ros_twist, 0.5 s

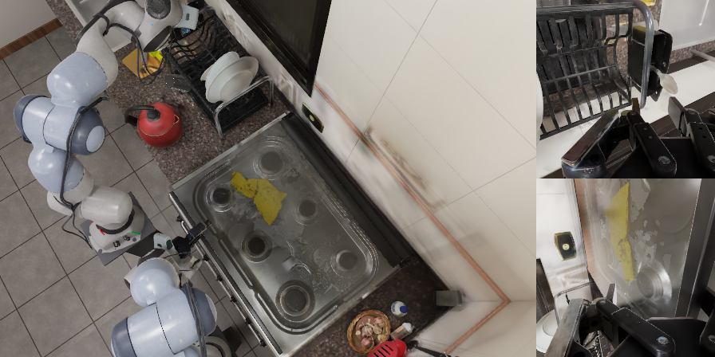R 242 82 101, 85 18 -50, -51 -1 -86, 88. L 585 707 360, 29 48 -83, -2 87 49, 40. Camera 277 -265 1548, 17 24 -96, 81 -59 0

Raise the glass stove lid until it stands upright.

right_twist: {linear: {x: 0.052, y: 0.003, z: 0.192}, angular: {x: 0.01, y: -0.05, z: 0.01}}
right_gripper: {position: 0.088}
left_twist: {linear: {x: 0.000, y: 0.000, z: 0.000}, angular: {x: 0.00, y: 0.00, z: 0.00}}
left_gripper: {position: 0.040}
